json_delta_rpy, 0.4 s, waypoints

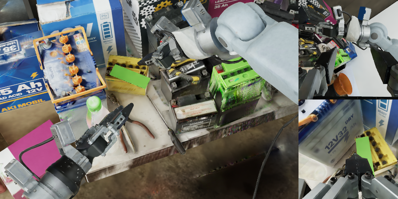R 732 -10 184, 31 65 -70, 78 -59 -19, 0. L 540 61 323, 66 -75 1, -43 -36 83, 49. Camera 116 100 1108, 48 -10 -87, -21 -98 0

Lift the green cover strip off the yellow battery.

{"right": {"position": {"x": 5.9, "y": 2.8, "z": -13.0}, "rotation": {"roll": -5.8, "pitch": -0.9, "yaw": 0.6}, "grip": 0.40}, "left": {"position": {"x": 0.5, "y": 0.7, "z": -1.1}, "rotation": {"roll": 0.0, "pitch": 0.1, "yaw": 0.1}, "grip": 0.48}}
